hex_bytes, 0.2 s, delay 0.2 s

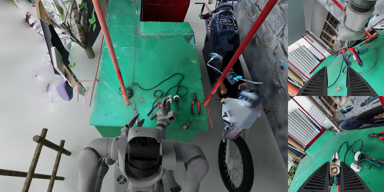R 176 1148 588, 24 28 93, 65 66 -37, 29. L -20 1156 455, 59 -1 81, 57 72 -40, 52. Camera 1291, 0 88 48, 100 -1 0

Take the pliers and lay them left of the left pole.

7C27D07B87F382C863FF182D84F85E7E38328428F0
